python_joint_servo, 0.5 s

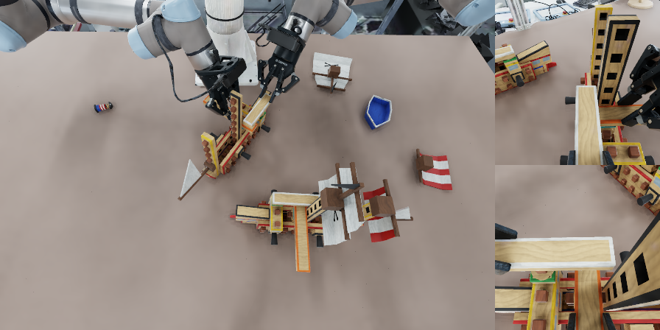R joints 17 -57 101 -66 89 26, 354 15 120, 27 38 -89, 81 -59 -1, 31. L joints -7 -101 -118 -127 -61 -43, 324 121 161, 57 -40 -72, -58 -81 -1, 31. Camera 803 7 704, -42 7 -91, 6 100 5
right.servo_j([0.302, -0.987, 1.764, -1.150, 1.561, 0.456])
right.gripper.move(0.031)
left.servo_j([-0.124, -1.762, -2.055, -2.219, -1.072, -0.748])
left.gripper.move(0.031)

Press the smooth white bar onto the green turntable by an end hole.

right.servo_j([0.301, -0.985, 1.763, -1.149, 1.562, 0.456])
right.gripper.move(0.000)
left.servo_j([-0.130, -1.776, -2.041, -2.222, -1.077, -0.748])
left.gripper.move(0.000)
